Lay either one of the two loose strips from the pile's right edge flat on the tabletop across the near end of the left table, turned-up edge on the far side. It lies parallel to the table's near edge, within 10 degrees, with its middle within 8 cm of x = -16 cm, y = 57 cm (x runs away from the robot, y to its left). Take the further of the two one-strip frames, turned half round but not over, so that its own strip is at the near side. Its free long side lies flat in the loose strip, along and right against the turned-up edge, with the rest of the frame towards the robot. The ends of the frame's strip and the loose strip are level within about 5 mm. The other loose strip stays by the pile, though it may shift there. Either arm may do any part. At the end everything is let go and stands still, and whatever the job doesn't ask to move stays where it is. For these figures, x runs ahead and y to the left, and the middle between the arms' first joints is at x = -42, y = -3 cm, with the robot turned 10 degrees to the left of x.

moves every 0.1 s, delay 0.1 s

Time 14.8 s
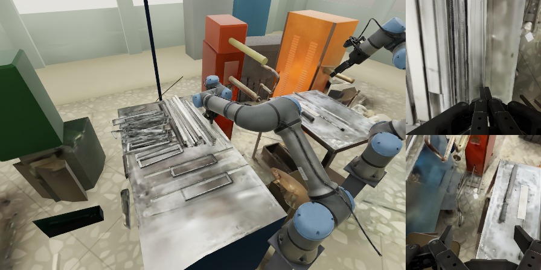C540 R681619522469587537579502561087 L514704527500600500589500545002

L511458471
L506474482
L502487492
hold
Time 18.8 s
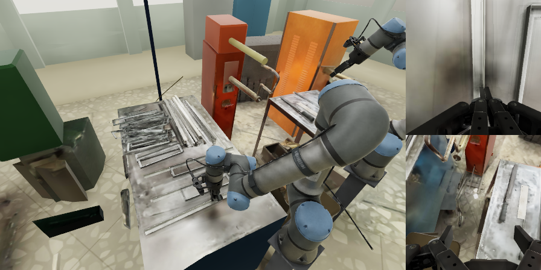C540 R681619522469587537579502561087 L512719389500600500455500589002

L501502500
hold
L501500500500500500514
L500500500500500500510
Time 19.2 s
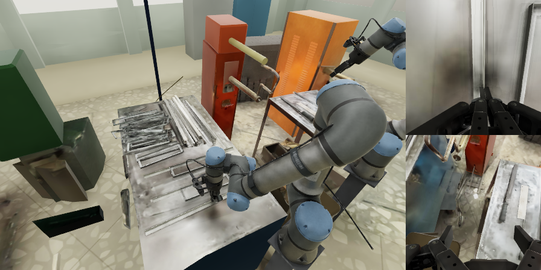C540 R681619522469587537579502561087 L512719389500600500455500589007

L500500500500500500510
hold
hold
hold
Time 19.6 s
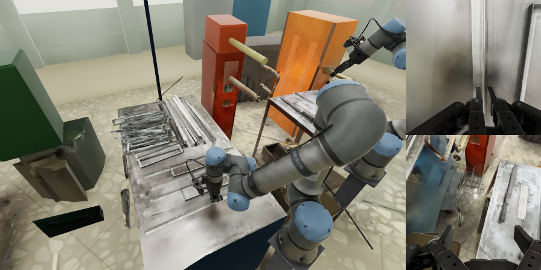C540 R681619522469587537579502561087 L512719389500600500455500589012

hold
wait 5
L500491501500500500514
L499482502500500500514
L497472506500500501514
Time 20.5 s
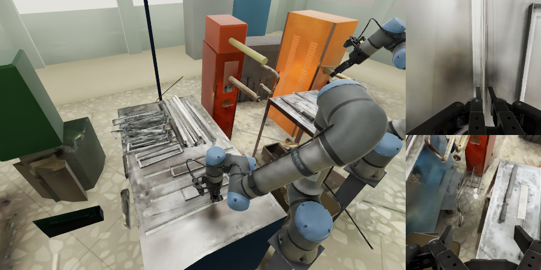C540 R681619522469587537579502561087 L512716389501600500455500589024

L495469510
L496478508
L497490504
hold
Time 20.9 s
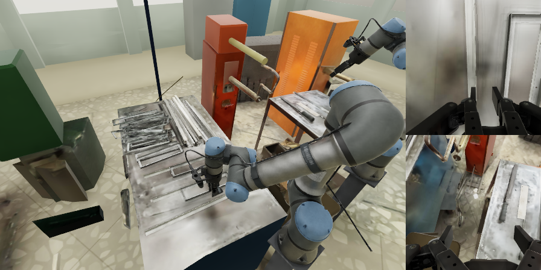C540 R681619522469587537579502561087 L511709391500600500455500589026

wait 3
L495498505
L482495520
L466493542500501499500
L453493566500502499500
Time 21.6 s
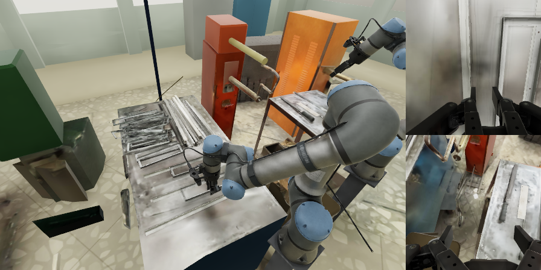C540 R681619522469587537579502561087 L505707397500600500455500589026

L449497585
L453503599500503500500
L462509604
L474513600500503500500
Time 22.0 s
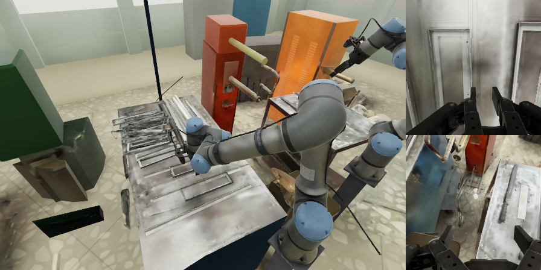C540 R681619522469587537579502561087 L487707431500600500458500591026

L486515583
L494512555
L499506524
L500502505
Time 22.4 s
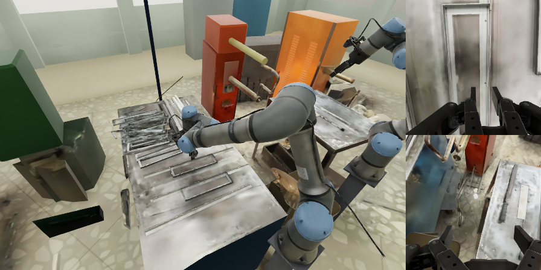C540 R681619522469587537579502561087 L483711453500600500459500591026

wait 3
L500506500
L499511501
L499516501
L499517501
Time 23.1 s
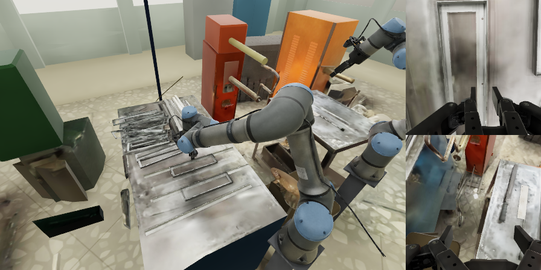C540 R681619522469587537579502561087 L483714454500600500459500591026

L500516500
L500515500
L501512500
L500511500
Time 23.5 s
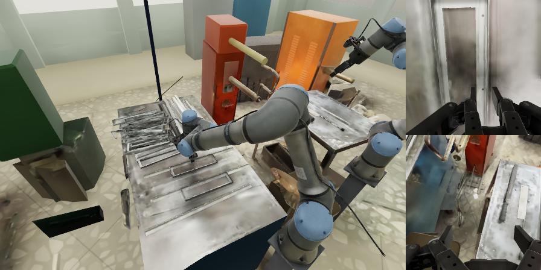C540 R681619522469587537579502561087 L483719454500600500459500591026

L500506500
L500503500
L501501500500501500474
L501501500500501500474
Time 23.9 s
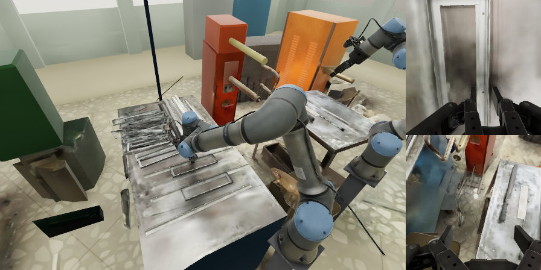C540 R681619522469587537579502561087 L483721454500600500459500591019

L500501500500501500475
L500500500500500500487
L500500500500500500487
L500500500500500500487
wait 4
L500492500
L500485500
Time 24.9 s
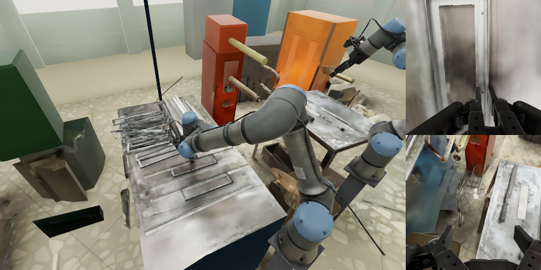C540 R681619522469587537579502561087 L483721454500600500460500592013

L500472500
L499465501
L499457501
L499454501
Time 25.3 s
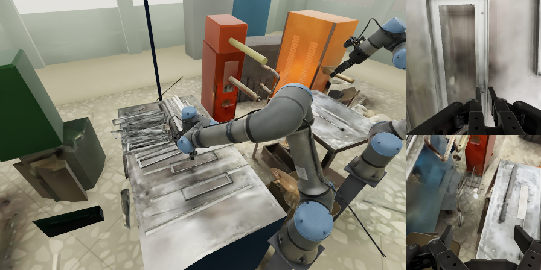C540 R681619522469587537579502561087 L483710454500600500460500592013

L500468500
L500485500
hold
hold
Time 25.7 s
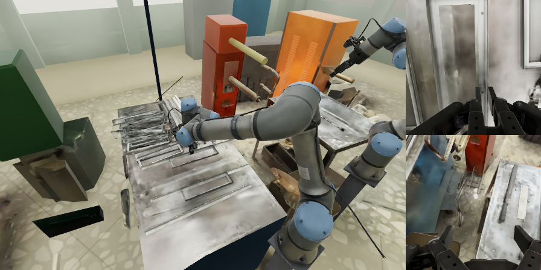C540 R681619522469587537579502561087 L483702453500600500459500591013

hold
L499499499
L499500497500497500490
L498500493500494500490
L497500488500490500490
L497500484500487500490
L496500481500483500490
L496500477500480500490
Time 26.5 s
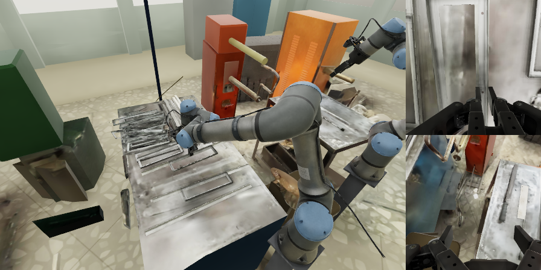C540 R681619522469587537579502561087 L482702448500600500446500584013

L496500474500478500490
L497501471500476500490
L497501468500473500490
L497501466500471500490
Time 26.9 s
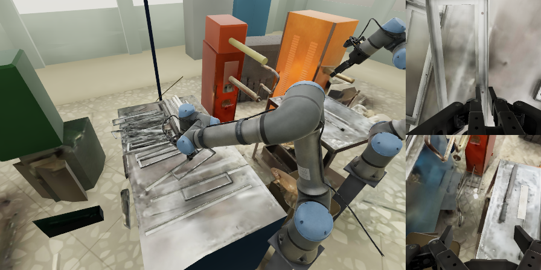C540 R681619522469587537579502561087 L481703437500600500421500561013

L498501464500469500490
L499502463500467500490
L501502461500466500490
L502503460500464500490
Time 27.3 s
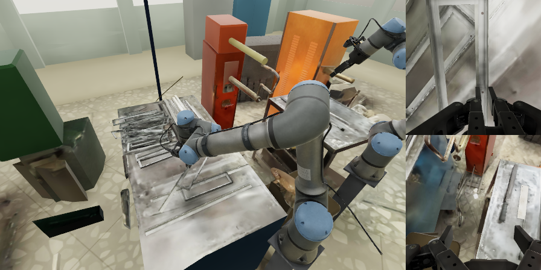C540 R681619522469587537579502561087 L481703423500600500403500524013

L504503459500464500490
L505504459500462500490
L507504459500462500490
L508504459500461500490
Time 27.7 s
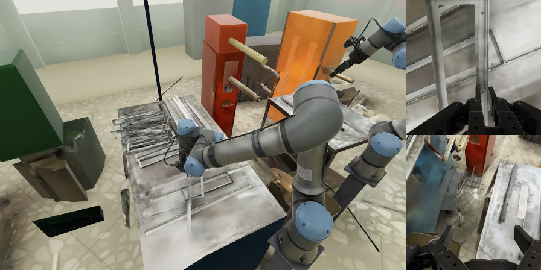C540 R681619522469587537579502561087 L483705411500600500401500484013

L510505459500461500490
L512505461500461500490
L513506462500461500490
L514506463500461500490
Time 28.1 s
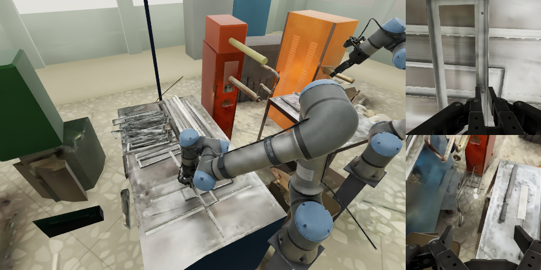C540 R681619522469587537579502561087 L487706396500600500421500439013

L515506464500462500490
L517506467500463500490
L517507469500464501490
L517507470500464501490
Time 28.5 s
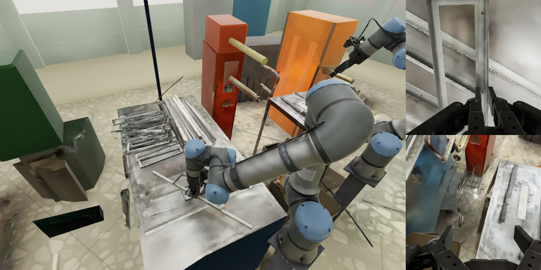C540 R681619522469587537579502561087 L494709383500600499462499408013

L517507472500466500490
L517507474501467500490
L517507477501469500490
L517507479500471500490
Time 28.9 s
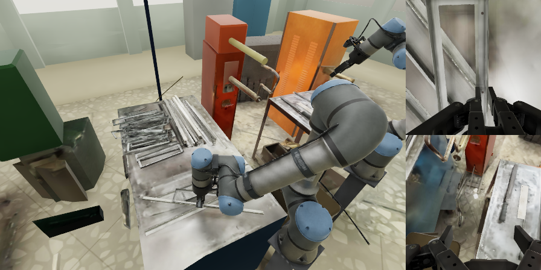C540 R681619522469587537579502561087 L499711374500600500497500400013

L516506482500474500490
L515506484500476500490
L513505486500478500490
L511505488500481500490
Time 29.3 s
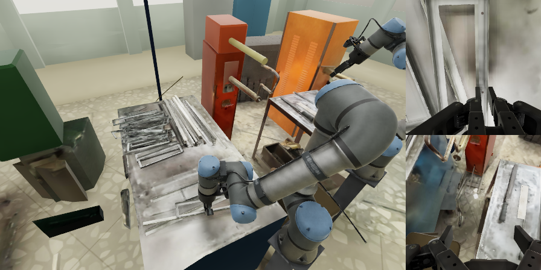C540 R681619522469587537579502561087 L505713369500600500528500404013

L510504490500484500490
L508504492500488500490
L506502495500491500490
L503502497500495500490
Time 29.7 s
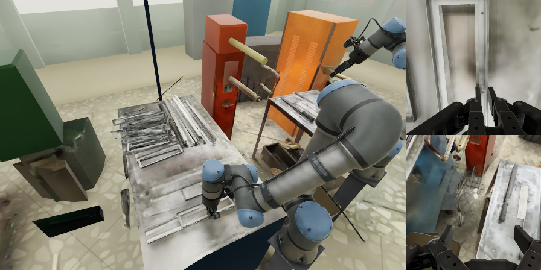C540 R681619522469587537579502561087 L508715366500600500543500410013

L501500498
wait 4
L500503500
L500506500
L500508500
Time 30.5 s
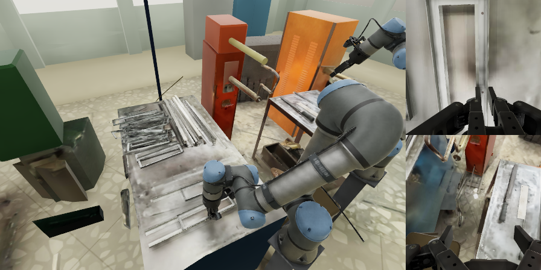C540 R681619522469587537579502561087 L508715365500600500545500411013

L501507500
L500506499
L500505499
L500505499
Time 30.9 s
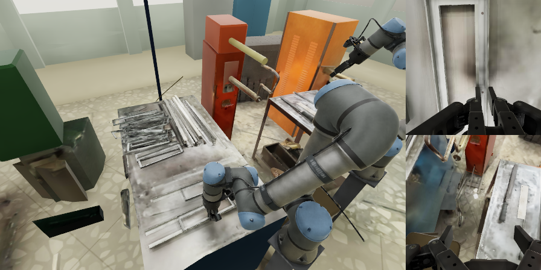C540 R681619522469587537579502561087 L508717365500600500545500411013

L501505500
L501505500
L500504500
L500502500
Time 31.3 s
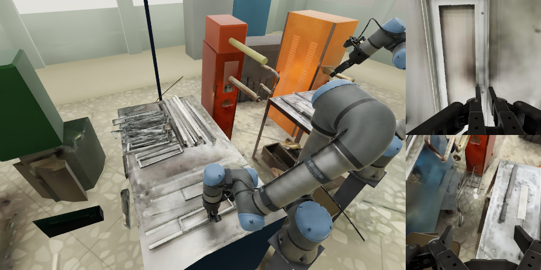C540 R681619522469587537579502561087 L508719365500600500545500411013

L500502501
L500502501
L500502501
L500502501
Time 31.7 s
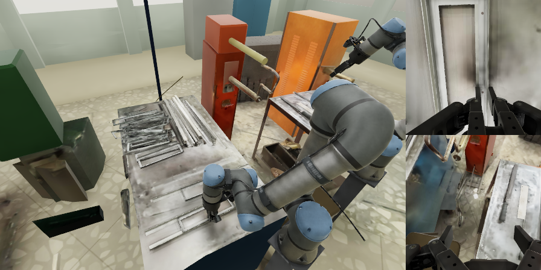C540 R681619522469587537579502561087 L508719365500600500545500411013

L499501502
L499501503
L499500502
L499500502
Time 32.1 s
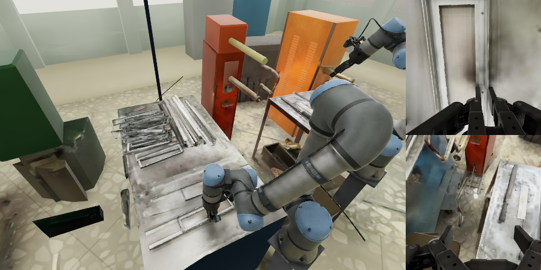C540 R681619522469587537579502561087 L508720366500600500545500411013

L499500502
L498500503
L499500502
L498500502
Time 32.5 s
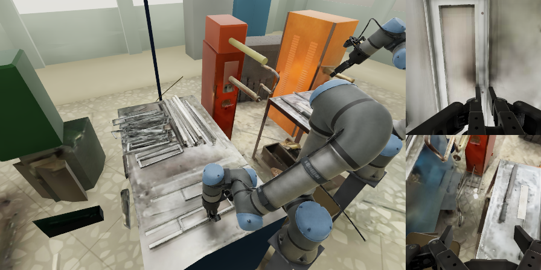C540 R681619522469587537579502561087 L508720366500600500545500411013

L499500503
L499500503
hold
hold
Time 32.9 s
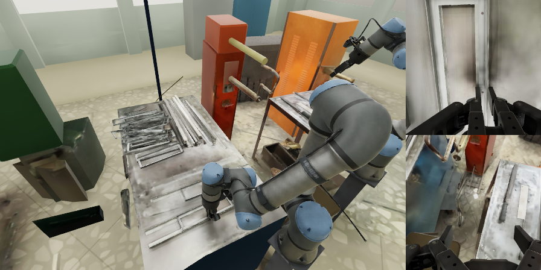C540 R681619522469587537579502561087 L507720367500600500545500411013

hold
hold
L500500500500500500514
L500500500500500500513
L500500500500500500513
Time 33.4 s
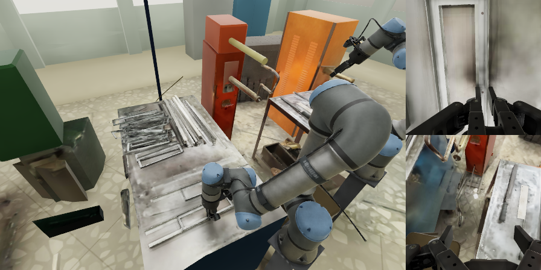C540 R681619522469587537579502561087 L507720367500600500545500411019

L500500500500500500507
hold
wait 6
L500489500
L500477500
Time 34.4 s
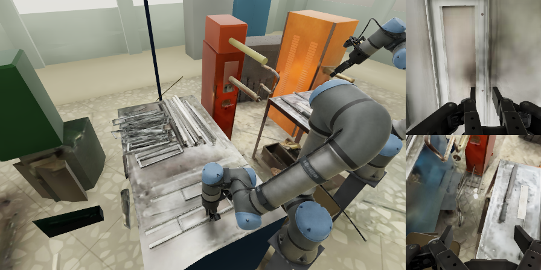C540 R681619522469587537579502561087 L508719367500600500545500411026

L499458500500500500526
L500448500500500500526
L499439500500500500526
L500437500500500500514
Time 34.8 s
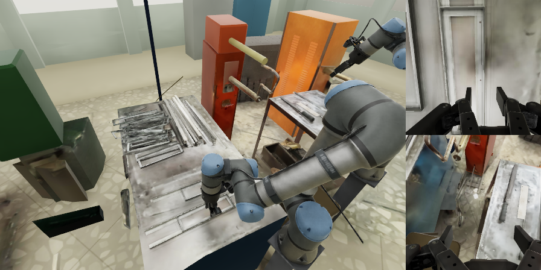C540 R681619522469587537579502561087 L508702367501600500545499411050

L499444500
L500453500
L500474499
L500488499
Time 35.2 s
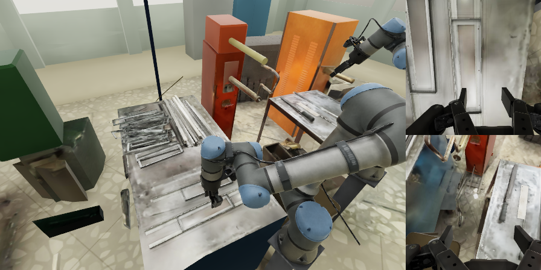C540 R681619522469587537579502561087 L507685367501600500545500411053

hold
hold
hold
hold
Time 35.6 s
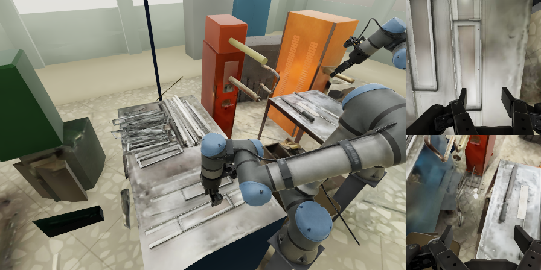C540 R681619522469587537579502561087 L507685367501600500545500411053

hold
hold
hold
hold
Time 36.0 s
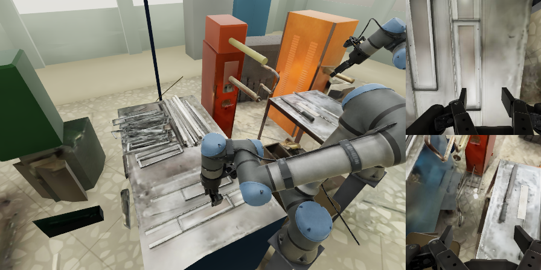C540 R681619522469587537579502561087 L507685367501600500545500411053

hold
hold
hold
hold
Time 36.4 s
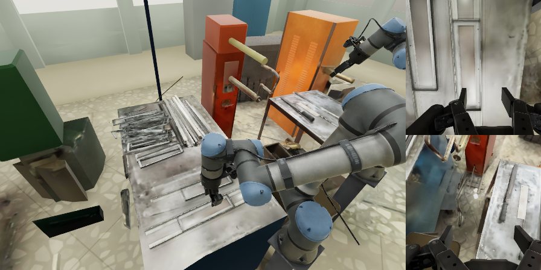C540 R681619522469587537579502561087 L507685367501600500545500411053

done
